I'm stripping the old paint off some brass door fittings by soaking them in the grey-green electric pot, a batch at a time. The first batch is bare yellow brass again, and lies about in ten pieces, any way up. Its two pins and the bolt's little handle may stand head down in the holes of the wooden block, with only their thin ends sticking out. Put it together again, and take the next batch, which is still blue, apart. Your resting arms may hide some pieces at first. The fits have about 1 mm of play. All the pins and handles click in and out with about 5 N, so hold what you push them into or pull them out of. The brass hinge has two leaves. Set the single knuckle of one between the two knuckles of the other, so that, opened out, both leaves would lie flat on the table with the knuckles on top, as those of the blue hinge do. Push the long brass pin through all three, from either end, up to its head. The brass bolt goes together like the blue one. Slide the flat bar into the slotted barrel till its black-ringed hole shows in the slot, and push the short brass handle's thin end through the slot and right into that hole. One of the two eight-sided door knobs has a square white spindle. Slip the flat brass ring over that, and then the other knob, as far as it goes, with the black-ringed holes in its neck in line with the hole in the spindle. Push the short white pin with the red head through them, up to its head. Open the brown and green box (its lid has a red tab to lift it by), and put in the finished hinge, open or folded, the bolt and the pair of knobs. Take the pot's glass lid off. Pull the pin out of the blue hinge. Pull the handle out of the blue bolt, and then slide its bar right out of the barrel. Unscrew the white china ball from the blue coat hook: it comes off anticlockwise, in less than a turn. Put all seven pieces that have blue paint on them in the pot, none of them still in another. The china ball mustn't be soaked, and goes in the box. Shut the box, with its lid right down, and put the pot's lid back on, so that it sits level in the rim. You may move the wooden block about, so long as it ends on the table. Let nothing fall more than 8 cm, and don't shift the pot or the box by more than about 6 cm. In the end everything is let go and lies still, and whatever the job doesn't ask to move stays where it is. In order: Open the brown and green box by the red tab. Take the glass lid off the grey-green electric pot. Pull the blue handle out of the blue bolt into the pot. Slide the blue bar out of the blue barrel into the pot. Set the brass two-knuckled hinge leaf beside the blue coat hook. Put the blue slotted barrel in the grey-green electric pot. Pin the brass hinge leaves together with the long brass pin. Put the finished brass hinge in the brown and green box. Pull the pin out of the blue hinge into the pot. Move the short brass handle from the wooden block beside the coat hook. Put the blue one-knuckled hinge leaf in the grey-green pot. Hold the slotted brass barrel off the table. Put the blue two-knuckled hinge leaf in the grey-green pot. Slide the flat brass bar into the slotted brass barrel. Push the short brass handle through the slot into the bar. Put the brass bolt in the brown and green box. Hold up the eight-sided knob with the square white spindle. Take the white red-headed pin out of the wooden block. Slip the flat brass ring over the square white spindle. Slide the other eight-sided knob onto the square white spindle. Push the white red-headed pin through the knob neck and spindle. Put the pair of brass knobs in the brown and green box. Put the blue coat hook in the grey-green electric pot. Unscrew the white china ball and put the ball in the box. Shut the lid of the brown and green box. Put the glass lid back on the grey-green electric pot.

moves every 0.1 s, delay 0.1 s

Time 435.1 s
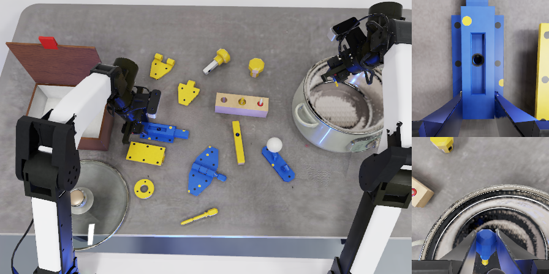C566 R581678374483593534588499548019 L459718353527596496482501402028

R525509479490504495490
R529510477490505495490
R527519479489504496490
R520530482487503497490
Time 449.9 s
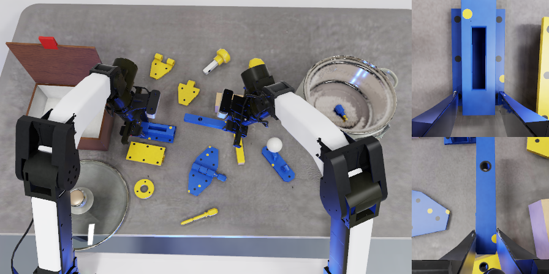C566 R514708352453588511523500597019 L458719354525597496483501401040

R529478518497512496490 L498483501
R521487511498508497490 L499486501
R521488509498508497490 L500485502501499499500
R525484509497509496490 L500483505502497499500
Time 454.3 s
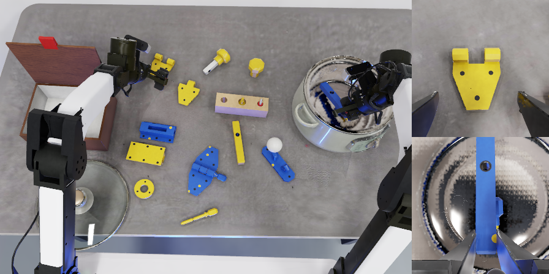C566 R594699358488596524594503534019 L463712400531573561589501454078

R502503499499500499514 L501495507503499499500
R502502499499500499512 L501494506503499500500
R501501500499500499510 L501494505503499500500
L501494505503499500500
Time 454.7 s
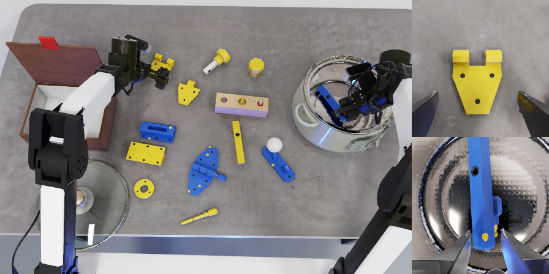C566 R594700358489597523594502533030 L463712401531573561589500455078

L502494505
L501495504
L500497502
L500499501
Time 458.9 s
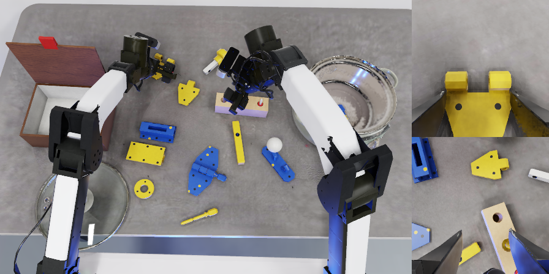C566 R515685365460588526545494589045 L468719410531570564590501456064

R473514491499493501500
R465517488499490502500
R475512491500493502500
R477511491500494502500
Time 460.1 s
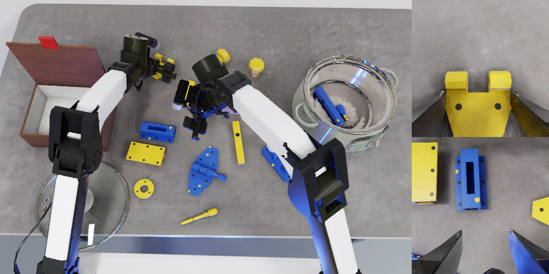C566 R487701353453588512521498598045 L468719410531570564590501456064

R492509497
R492509498499498501500
R491508497
R491506497
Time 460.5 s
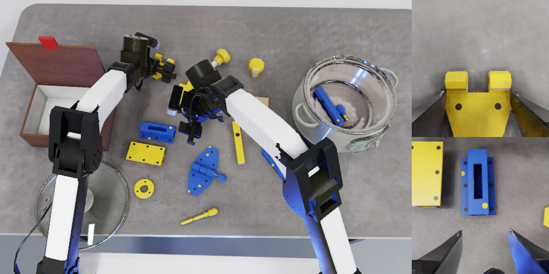C566 R484704351454588510519498598045 L468719410531570564590501456064

R492506498
R493508498499499501500
R494509498
R494508498
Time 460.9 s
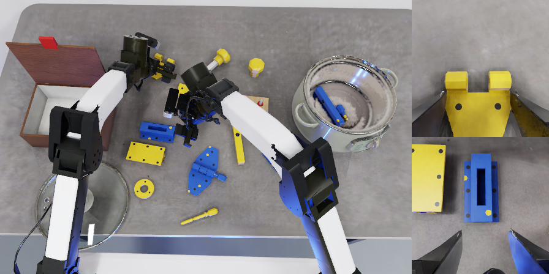C566 R482706351453588510518498598045 L468719410531570564590501456064

R495503499
R497501499
hold
hold
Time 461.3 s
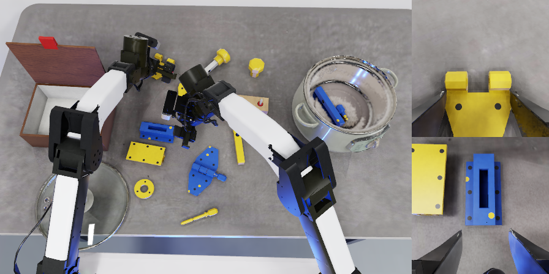C566 R481707350453588510517498598045 L468719410531570564590501456064

hold
R494510501499499501500
R490517501
R489519501
R490512501
R491507503
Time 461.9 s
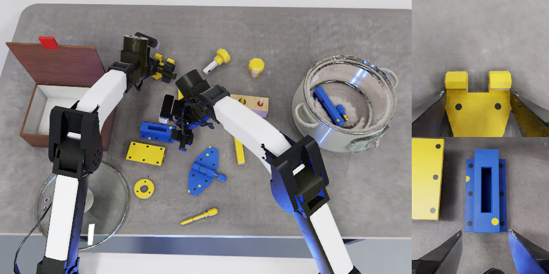C566 R478713350453588508516500599045 L468719410531570564590501456064

R493507503
R494507502
R496504501
R496503501
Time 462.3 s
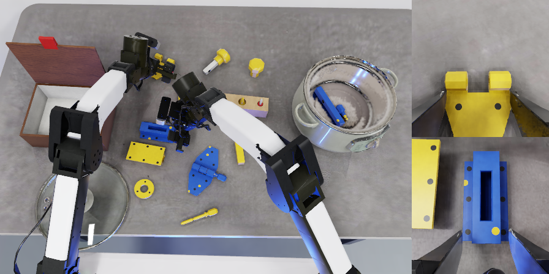C566 R476716351453588508516500599045 L468719410531570564590501456064

R495504502
R495506502
R496506502
R497503502
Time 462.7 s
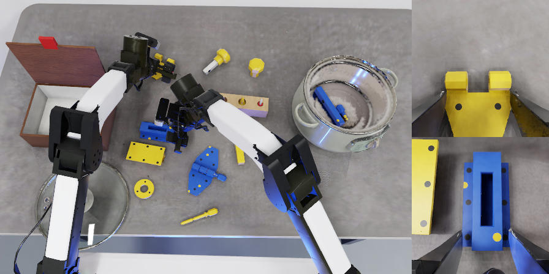C566 R475718351452588508516500599045 L468719410531570564590501456064

R498500502
R499499501501500501460
R499499501501500501460
R500500500501500500468
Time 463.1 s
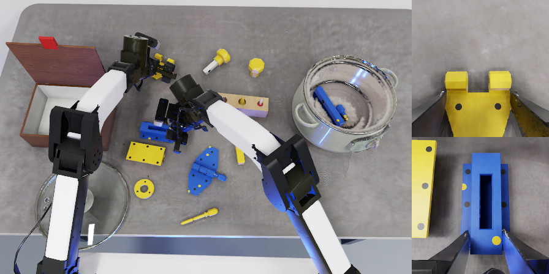C566 R474719351452587509516499599030 L468719410531570564590501456064

R500499500500500500473
R500499500500500500472
R500500500500500500472
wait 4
R502491502
R504483503
R514474511502502498490
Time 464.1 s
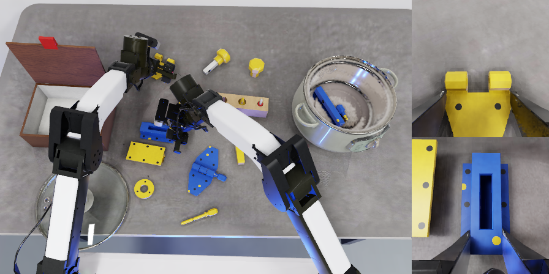C566 R475718351453588508516500599028 L468719410531570564590501456064

R522467519504503498490
R528469523506503497490
R531474522505502496490
R532479521504502496490
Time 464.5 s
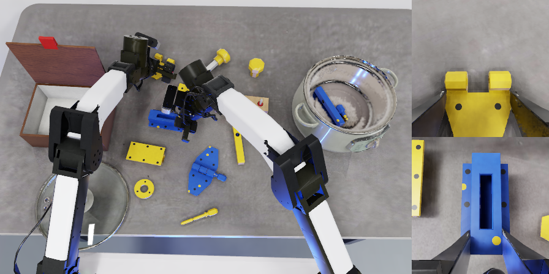C566 R483709357456589513520496598028 L468719410531570564590501456064

R520485512503501498490
R520483511503501498490
R524481513504501497490
R532478516504502496490
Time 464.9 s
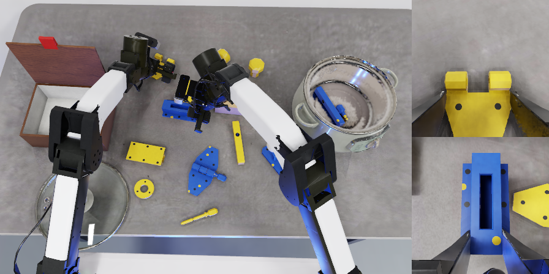C566 R492705361461591516522492597028 L468719410531570564590501456064

R525482514504502497490
R525482512503502497490
R526481509503501497490
R533478512504502496490
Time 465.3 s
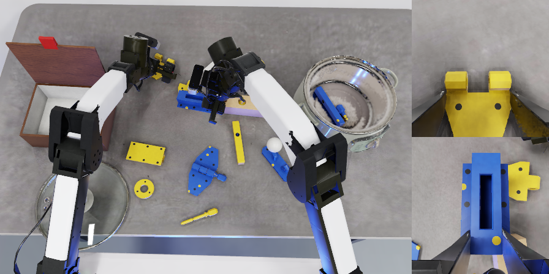C566 R502699366466592519524488596028 L468719410531570564590501456064

R525481511504502497490
R525482509503502497490
R527481506502501496490
R535478507503502495490
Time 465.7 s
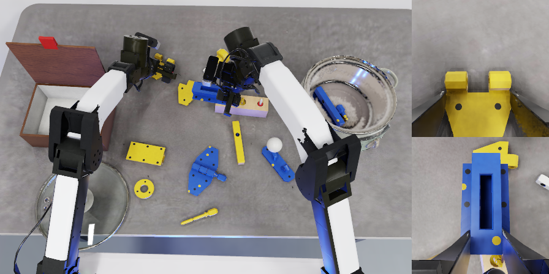C566 R513694369472593523526485595028 L468719410531570564590501456064

R527482506503502496490
R527483505502502497490
R528482503502501496490
R535479503502502495490
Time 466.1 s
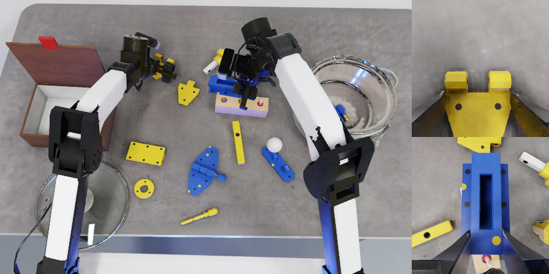C566 R523689371478594525528482594028 L468719410531570564590501456064

R527482504503501496490
R527485502502501496490
R530486499502501496490
R538483499502502495490
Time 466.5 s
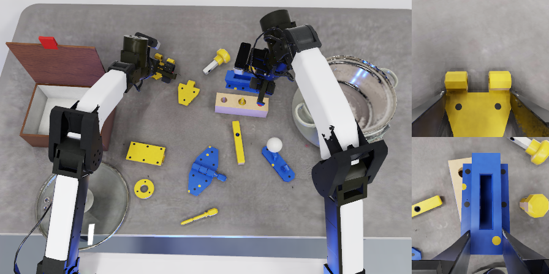C566 R533684372483595527529479593028 L468719410531570564590501456064

R529487501502502496490
R528491498501502495490
R530490496501501495490
R539487496501502494490
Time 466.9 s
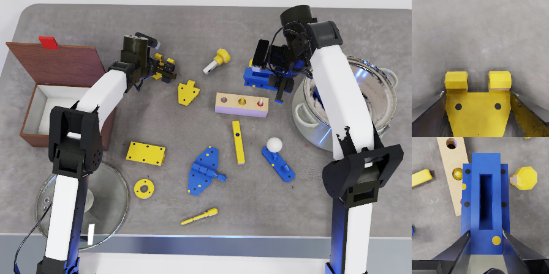C566 R546680371490595528530476592028 L468719410531570564590501456064

R531491498500502495490
R528492495500502495490
R529490492500501495490
R538487492500502494490
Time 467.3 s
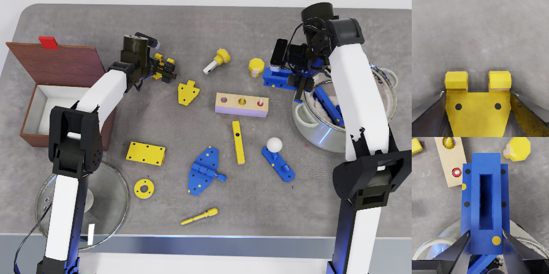C566 R557677369497596528531474591028 L468719410531570564590501456064

R530491494500502495490
R528492492499501495490
R529490489499501495490
R537488487499502494490
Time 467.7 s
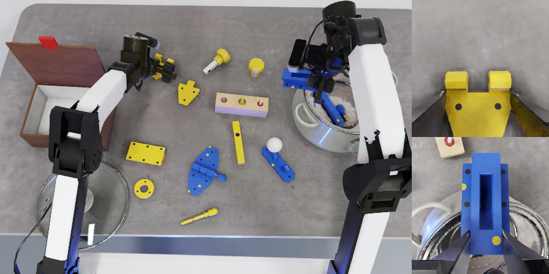C566 R569674367504596527532473591028 L468719410531570564590501456064

R529491490500502495490
R526494488499501495490
R528494486498501495490
R533493486498502494490
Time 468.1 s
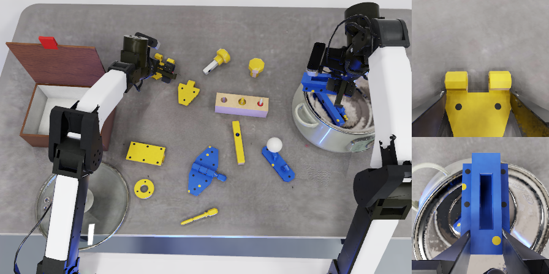C566 R579672362511596526533472590028 L468719410531570564590501456064

R531504486498502494490
R524517487497501496490
R514528494498500498490
R508530500499500498490
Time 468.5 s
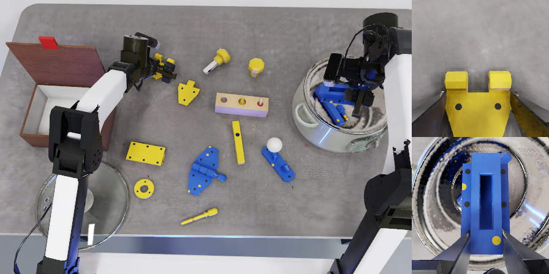C566 R589674357517596521534474591028 L468719410531570564590501456064

R503527503
R502521503
R501516503
R501512503
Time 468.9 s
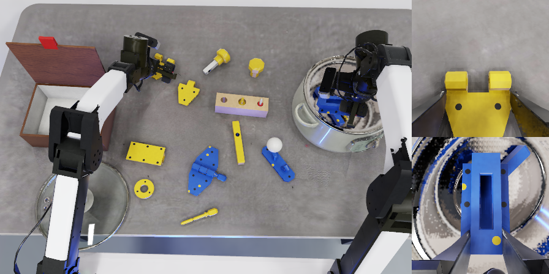C566 R591686356518597518534476591028 L468719410531570564590501456064

R501509502
R501507501
R501504501
R501503501
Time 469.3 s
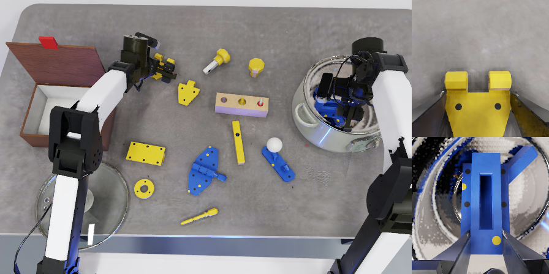C566 R591692356518596519533476591028 L468719410531570564590501456064

R501504501
R501505500
R501505500
R501502501
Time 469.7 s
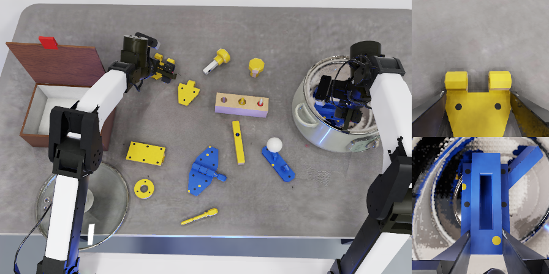C566 R591694356518596519533476591028 L468719410531570564590501456064

hold
R501498501
R501498500500500500514
R500498500500500500512
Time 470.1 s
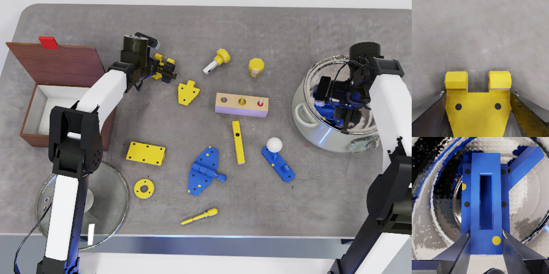C566 R591695356518596520533475591029 L468719410531570564590501456064

R500498500500500500510
hold
hold
hold
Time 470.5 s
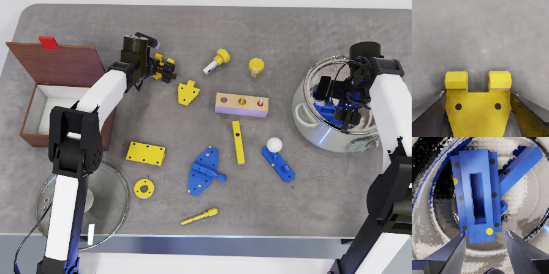C566 R591694357518596520533475591039 L468719410531570564590501456064

hold
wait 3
L501490500
L502481500501500500490
L509465498503501499490
